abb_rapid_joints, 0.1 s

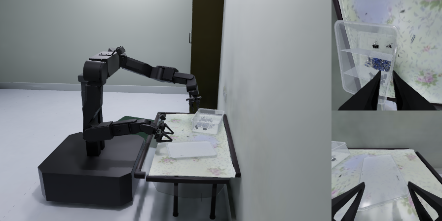R joints 5 5 -1 -106 -4 0 32, 438 -217 105, 93 1 -37, 2 -100 1, 99. L joints 64 -26 -63 53 23 -68 -41, 569 192 123, 19 -20 -96, -98 6 -21, 27. Camera 598 -1754 828, -12 93 -34, 99 12 0
T_ROB_R: MoveAbsJ [5.4,4.6,-0.7,-105.8,-4.0,-0.2,32.3], vmax, fine, tool0;
T_ROB_R: g_MoveTo 99.2;
T_ROB_L: MoveAbsJ [64.4,-26.1,-62.5,53.2,23.2,-67.7,-41.0], vmax, fine, tool0;
T_ROB_L: g_MoveTo 27.4;

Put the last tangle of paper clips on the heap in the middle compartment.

T_ROB_R: MoveAbsJ [5.6,4.6,-0.8,-105.5,-4.1,-0.1,31.8], vmax, fine, tool0;
T_ROB_L: MoveAbsJ [60.4,-28.6,-59.7,59.2,34.3,-64.4,-49.1], vmax, fine, tool0;
T_ROB_L: g_MoveTo 27.5;
